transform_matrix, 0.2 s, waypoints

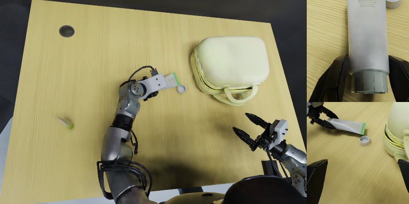R 248 -196 189, 70 62 -36, 61 -78 -16, 75. L 406 70 59, 40 -62 -68, -90 -39 -17, 41. Camera 146 206 715, 28 -19 -94, -1 -98 19
right matrix: 0.379 0.607 0.699 0.248 0.109 -0.779 0.618 -0.196 0.919 -0.158 -0.361 0.189; gripper: 0.075
left matrix: 0.159 -0.902 0.400 0.406 -0.680 -0.394 -0.618 0.070 0.715 -0.174 -0.677 0.059; gripper: 0.041

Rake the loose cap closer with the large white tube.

right matrix: 0.359 0.629 0.689 0.255 0.110 -0.762 0.638 -0.184 0.927 -0.153 -0.343 0.178; gripper: 0.072
left matrix: 0.166 -0.913 0.371 0.393 -0.658 -0.383 -0.648 0.078 0.735 -0.136 -0.665 0.059; gripper: 0.000
